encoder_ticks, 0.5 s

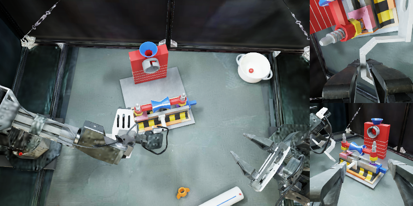R joints 61 -11 66 -85 97 143, -21 -210 220, 60 80 4, 80 -60 4, 59. L joints -12 5 20 37 76 -24, 59 131 142, 60 0 -80, -80 3 -60, 8. Camera -180 24 943, 36 2 -93, 5 -100 0
2737,1918,2797,1086,3154,3680,59,1908,2106,2276,2471,2917,1775,8

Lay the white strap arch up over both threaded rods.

2737,1918,2798,1087,3154,3680,60,1869,2225,2090,2641,3106,1751,0
